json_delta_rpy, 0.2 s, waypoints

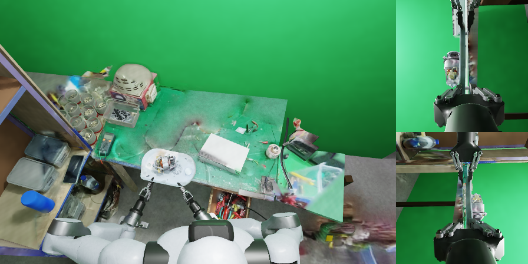R 380 107 8, 82 57 0, 0 0 100, 14. L 408 245 11, 92 -40 -1, -1 0 -100, 19. Camera 3 36 1282, 48 -3 -88, -3 -100 1

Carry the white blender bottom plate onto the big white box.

{"right": {"position": {"x": 0.0, "y": 0.3, "z": 5.3}, "rotation": {"roll": 0.0, "pitch": 0.1, "yaw": 0.0}, "grip": 0.00}, "left": {"position": {"x": 0.1, "y": 0.5, "z": 5.8}, "grip": 0.00}}
